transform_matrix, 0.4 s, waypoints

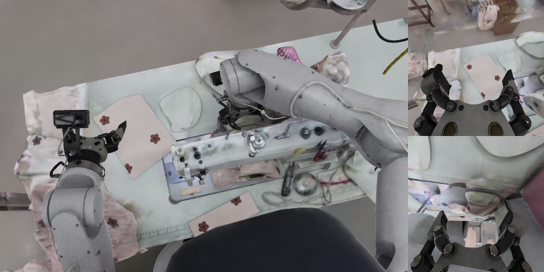R 418 -126 81, -19 0 -98, 12 -99 -3, 121. L 462 237 198, 82 -14 -55, -17 -98 -1, 121. Camera 211 25 1006, 20 -4 -98, -22 -98 0
right matrix: 0.974 0.124 -0.192 0.418 0.127 -0.992 0.003 -0.126 -0.190 -0.027 -0.981 0.081; gripper: 0.121
left matrix: 0.540 -0.174 0.823 0.462 -0.101 -0.985 -0.142 0.237 0.836 -0.006 -0.549 0.198; gripper: 0.121

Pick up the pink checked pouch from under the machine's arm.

right matrix: 0.966 0.076 -0.248 0.411 0.074 -0.997 -0.018 -0.147 -0.249 -0.001 -0.969 0.065
